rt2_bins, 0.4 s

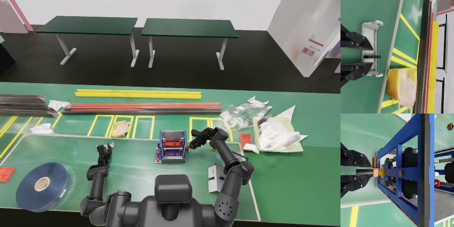R 542 -153 148, -3 50 -86, 100 6 0, 18. L 551 579 36, 84 23 -50, 27 -96 1, 31. Camera -105 0 1324, 64 2 -77, 4 -100 1

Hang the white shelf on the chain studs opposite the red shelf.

0 128 128 128 128 128 128 231 135 129 123 128 128 128 179
